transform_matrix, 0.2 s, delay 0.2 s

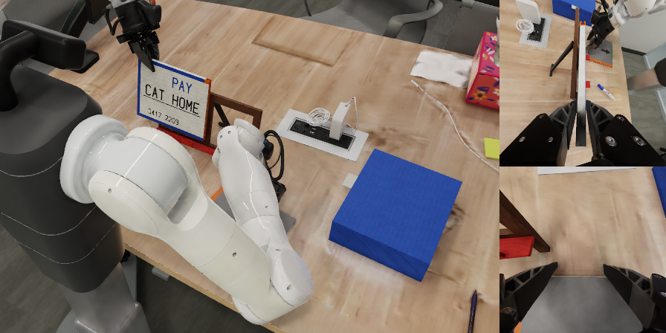R 374 -204 26, 38 -4 -93, -12 -99 -1, 78. L 468 157 224, -25 -49 -83, -96 0 28, 12. Camera -346 -552 1009, 59 31 -74, 47 -88 0
right matrix: 0.918 -0.125 0.377 0.374 -0.118 -0.992 -0.041 -0.204 0.379 -0.007 -0.925 0.026; gripper: 0.078
left matrix: 0.137 -0.959 -0.248 0.468 -0.871 0.003 -0.492 0.157 0.472 0.283 -0.835 0.224; gripper: 0.012

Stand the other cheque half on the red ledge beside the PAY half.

right matrix: 0.943 -0.120 0.311 0.339 -0.112 -0.993 -0.042 -0.207 0.314 0.004 -0.950 0.016
left matrix: 0.137 -0.958 -0.252 0.470 -0.873 0.004 -0.488 0.157 0.468 0.287 -0.836 0.203; gripper: 0.000
